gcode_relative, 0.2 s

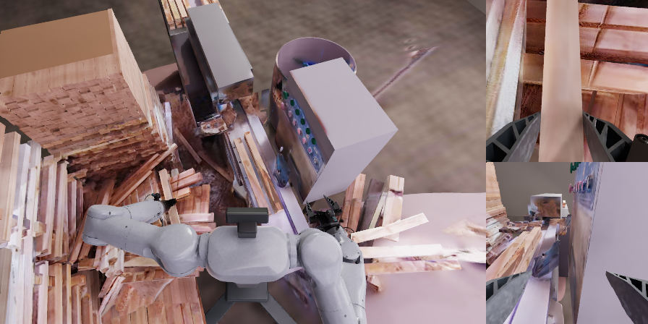R 258 -298 159, 94 25 -24, 27 -96 3, 78. L 321 415 -104, 43 -7 -90, 38 -89 25, 40. Camera -124 1 1206, 48 2 -88, 1 -100 -2

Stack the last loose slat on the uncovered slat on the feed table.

T2 G91 G1 X0.0 Y-1.3 Z0.1 A-0.4 B0.4 C0.0 S0.0
